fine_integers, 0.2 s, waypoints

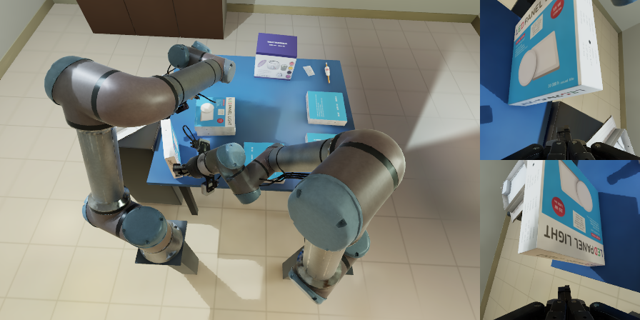R 220 256 136, 13 67 -73, 21 -74 -65, 0. L 486 349 136, -46 51 -73, -20 74 64, 0. Camera -189 28 986, 49 1 -87, 5 -100 2
22045,25597,13601,-23928,-1904,-2524,0,48578,34853,13623,4990,-25663,-8839,47

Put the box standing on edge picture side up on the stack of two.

22008,26396,13201,-23934,-1900,-2518,40,48388,34644,13223,5054,-25721,-8807,5
